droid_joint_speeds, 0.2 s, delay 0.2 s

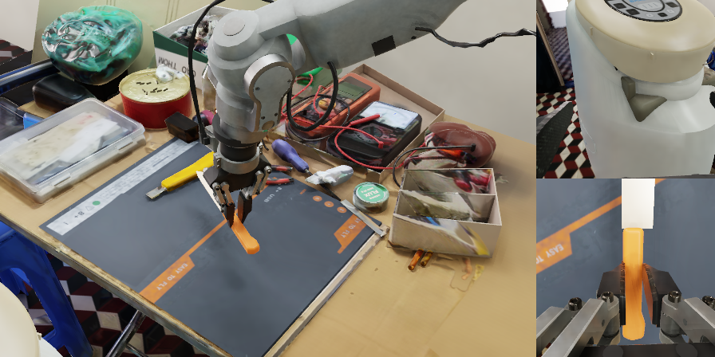R joints -158 -43 102 81 161 -17 62, 552 -288 72, 10 -7 -99, -53 -85 0, 17. L joints 101 -65 -28 -127 -19 8 -8, 419 221 179, 95 -12 -29, -13 -99 -2, 100. Camera 153 288 712, 40 -67 -63, -86 -52 0

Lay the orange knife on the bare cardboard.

[0.05, 0.56, -0.20, 0.98, -0.69, -0.39, -0.23, 1.00, 0.00, 0.00, 0.00, 0.00, 0.00, 0.00, 0.00, 0.00]
